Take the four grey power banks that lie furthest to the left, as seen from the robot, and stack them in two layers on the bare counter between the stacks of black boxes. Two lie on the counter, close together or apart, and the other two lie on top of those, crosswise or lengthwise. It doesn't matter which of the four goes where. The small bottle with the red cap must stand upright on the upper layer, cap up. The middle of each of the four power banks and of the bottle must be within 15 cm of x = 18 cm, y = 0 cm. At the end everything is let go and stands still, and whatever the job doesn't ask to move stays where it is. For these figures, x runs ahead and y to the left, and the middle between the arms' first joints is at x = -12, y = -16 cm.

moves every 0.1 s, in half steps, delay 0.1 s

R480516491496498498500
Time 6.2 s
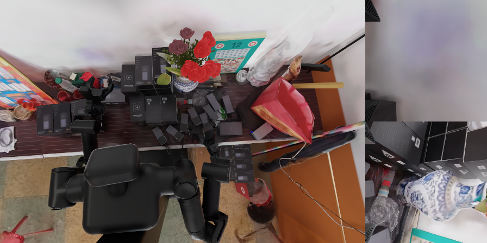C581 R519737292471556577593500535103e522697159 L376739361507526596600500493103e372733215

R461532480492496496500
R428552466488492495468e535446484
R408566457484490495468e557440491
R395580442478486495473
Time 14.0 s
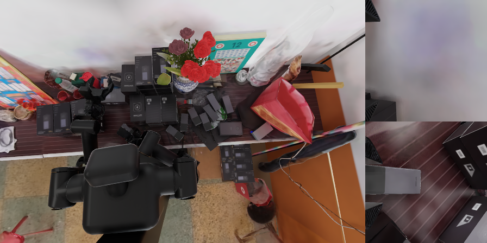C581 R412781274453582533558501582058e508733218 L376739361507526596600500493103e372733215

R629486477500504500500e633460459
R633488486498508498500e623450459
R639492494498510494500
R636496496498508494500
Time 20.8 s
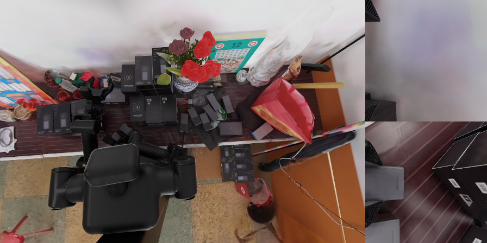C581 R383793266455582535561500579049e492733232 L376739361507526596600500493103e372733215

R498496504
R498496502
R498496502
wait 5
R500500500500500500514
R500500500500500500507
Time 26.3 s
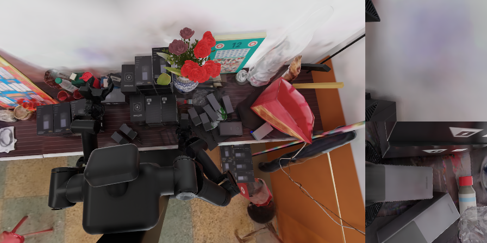C581 R501796289504587550600500492049e549710195 L376739361507526596600500493103e372733215

R500500500500500500481
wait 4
R507486476
R513470455
R510450422500492500490
R504438402500486500490
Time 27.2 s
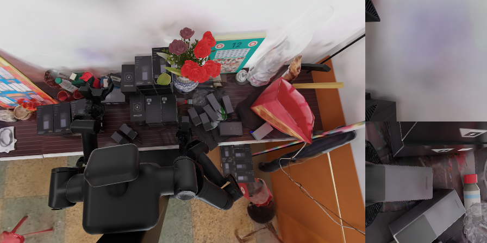C581 R503793282503587549600500493049e552705191 L376739361507526596600500493103e372733215

R474450398496472500490
R447464407494460500490
R417472437496454500490e521478517
R394480454496452500490e504524530
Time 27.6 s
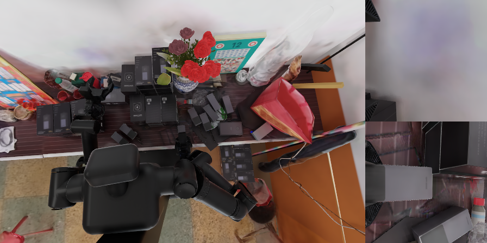C581 R496784264493588547599499515049e560690187 L376739361507526596600500493103e372733215

R377482483500454504490
R374480505504456504490
R369482519506458504490
R362480526506460506490
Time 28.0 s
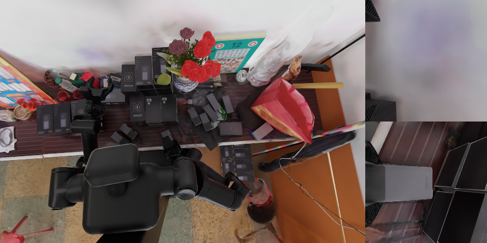C581 R474783257479589539588500547049e556702195 L376739361507526596600500493103e372733215

R362482532506462506490
R362482534508464504490
R360482536508468504490
R358480536506472506490
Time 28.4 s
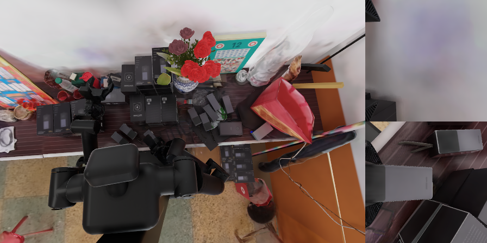C581 R448782261468589534572500569049e538722208 L376739361507526596600500493103e372733215

R361480544504480506490
R363480550504486504490
R371486553504494504490e387520580
R379494549e407506581
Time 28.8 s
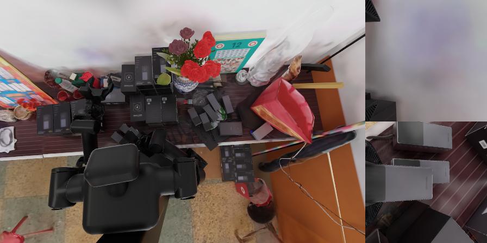C581 R421780268462588530562500578049e513733221 L376739361507526596600500493103e372733215

R418508539
R449516523
R477518509
R490510503e518492537
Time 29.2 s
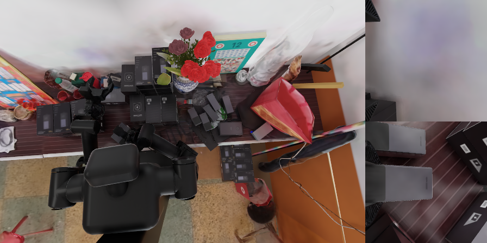C581 R407783274462587531562500578049e503733232 L376739361507526596600500493103e372733215

R496502504e520494533
R501500510
R502498506
hold
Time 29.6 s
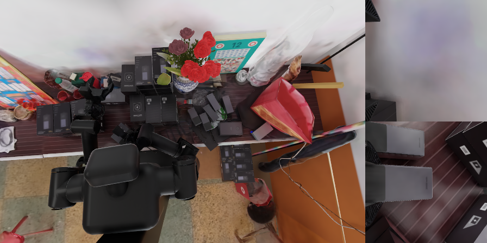C581 R406784274461587531562500579049e505732236 L376739361507526596600500493103e372733215

hold
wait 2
R500498502502500500514
R498498502500500500507
R498472498500500500505e499496516
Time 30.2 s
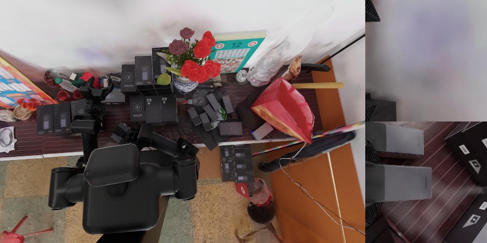C581 R406784275461587531562500578053e505732236 L376739361507526596600500493103e372733215

R498448492e489498513
R522430497502506502500
R548426499502512504500
R588444497502520504500
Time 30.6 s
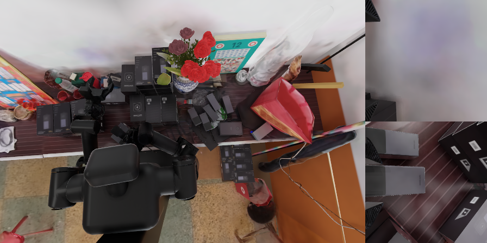C581 R409772274461586533564499576056e506732236 L376739361507526596600500493103e372733215

R616460501502524504500e600492468
R634476502500526502500e634476474
R640482508502526498500
R640490504500524498500
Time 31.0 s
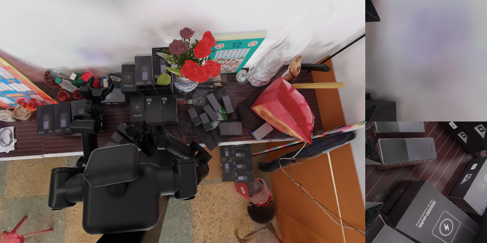C581 R432763276465584541577500564056e524729228 L376739361507526596600500493103e372733215

R638496502496522498500
R642506508494520496500
R642512510492518494500
R643522518494514492500
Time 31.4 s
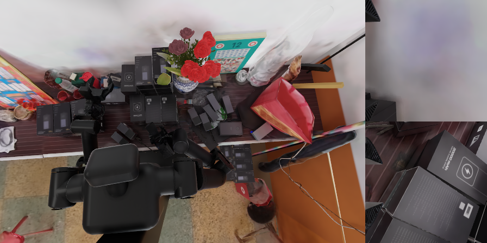C581 R459762278472586543586502552056e547717218 L376739361507526596600500493103e372733215

R639528524496510494500
R643534526496508496500
R641536524496506496500
R643540522498506494500
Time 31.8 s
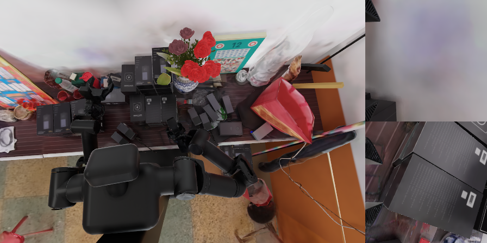C581 R486766285476586544589501546056e565695210 L376739361507526596600500493103e372733215

R641540522498504496500
R635540520496504498500
R629538523498506498500
R597530518
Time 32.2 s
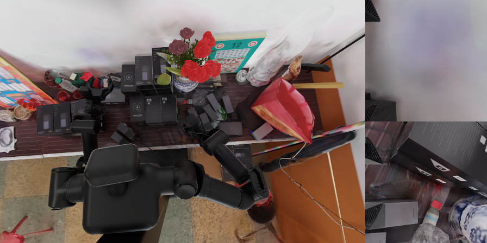C581 R512773291477586545589500545056e569682201 L376739361507526596600500493103e372733215

R568522510
R538512506
R526508501
R510506499
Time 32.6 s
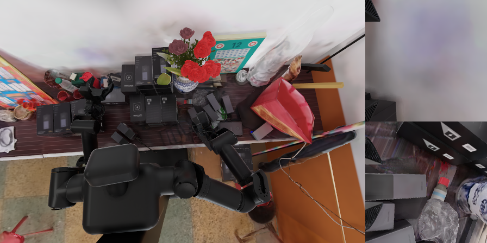C581 R524776294478586545590500544056e569680199 L376739361507526596600500493103e372733215

R506504496
R502504496
R502504496
R502504496
R500502496
R500502496
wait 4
R498522506
R495544514
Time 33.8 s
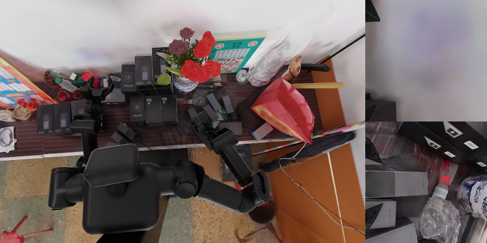C581 R525778294478587545590500543056e570680200 L376739361507526596600500493103e372733215

R491550524
R486550527
R489532523
R493516516
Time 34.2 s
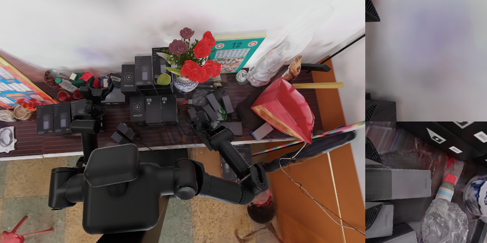C581 R523788297478587544590500543056e570684207 L376739361507526596600500493103e372733215

R497504512
R500502506
R498502504
R494504502
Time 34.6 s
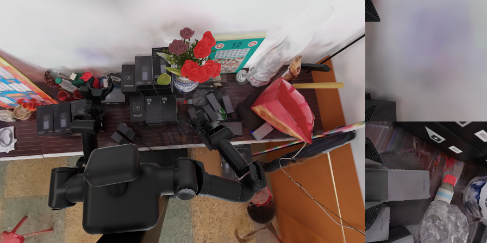C581 R522789299478587545590500543056e570686209 L376739361507526596600500493103e372733215

R492508500
R490512495
R492514496
R494514496
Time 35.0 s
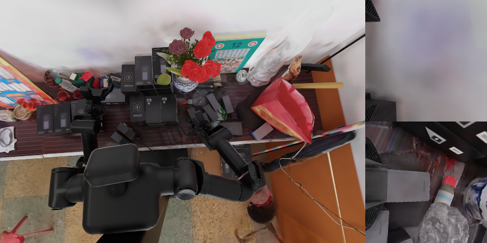C581 R521791299479587545590500544056e569687209 L376739361507526596600500493103e372733215

R498510498500502502474
R500506498500502500474
R498504498500500500480
R498502496500500500481
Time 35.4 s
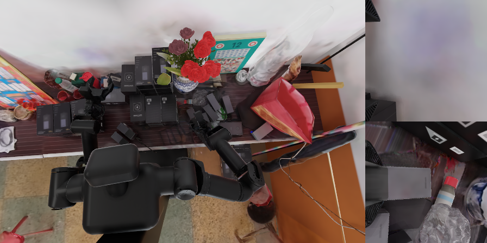C581 R521792299479586546590500543049e569688209 L376739361507526596600500493103e372733215

R498502496500500500481
R500502496498500500481
hold
hold
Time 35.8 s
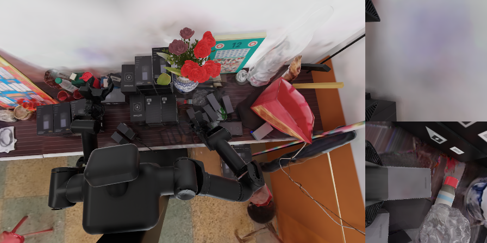C581 R521792299479586546590500543049e569687209 L376739361507526596600500493103e372733215

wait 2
R502472496500498500490
R504444496500496500490
R502398506504490500490
R501366514506488500490
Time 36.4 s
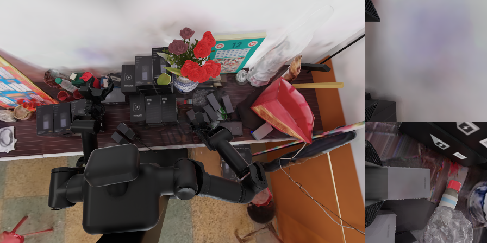C581 R521786295477588542589502545049e570683207 L376739361507526596600500493103e372733215

R490356507506482498490
R480358501506476496490
R452370495506468496490
R436384492506462494490
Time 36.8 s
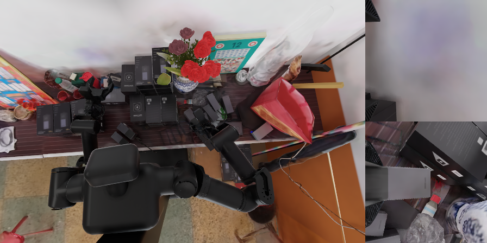C581 R517760292471589537581502558049e572675203 L376739361507526596600500493103e372733215

R413414485502454496490
R401436486504452494490
R389458480504456496490
R381468477506458500490
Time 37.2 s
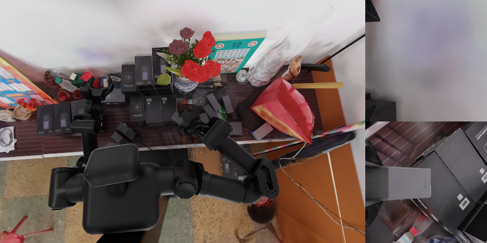C581 R499747285465590524560502580049e574670216 L376739361507526596600500493103e372733215

R373480475506464504490
R369486473506470506490
R370498469506476506490
R370504467506480508490
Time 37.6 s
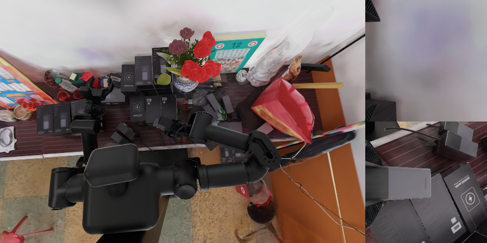C581 R473744279457589518540501592049e571658243 L376739361507526596600500493103e372733215

R368512460503482510490e415480649
R368516460503486512490e402514637
R360516462503490516490
R360518460501494514490
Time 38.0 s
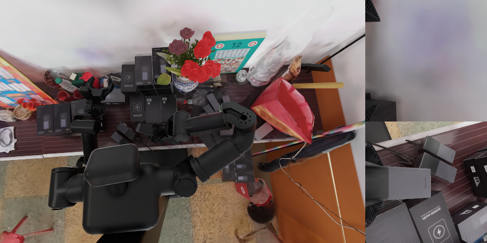C581 R448747272450585516531500595049e554653273 L376739361507526596600500493103e372733215

R362520462501500510490
R360522462501504510490
R362528464500514506490
R364532466498524502490
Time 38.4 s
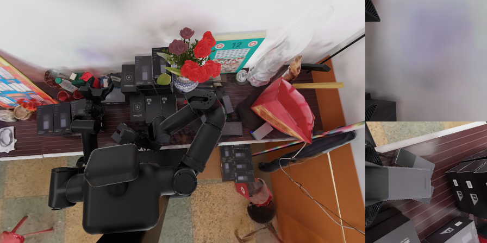C581 R422753266448583519534499594049e525666291 L376739361507526596600500493103e372733215

R372542469496532498490
R381552471494540496490
R407568477494534498490e402618454
R427580480494524500490e439610442
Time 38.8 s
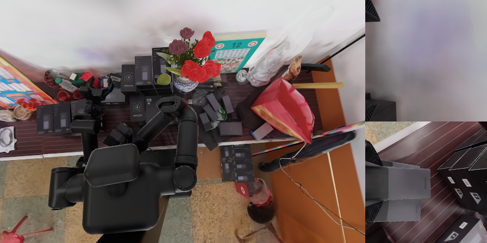C581 R400765261457586529555499584049e496685291 L376739361507526596600500493103e372733215

R463570490494516498490
R480550495498506502490
R490526503e509538476
R494512504e513536479
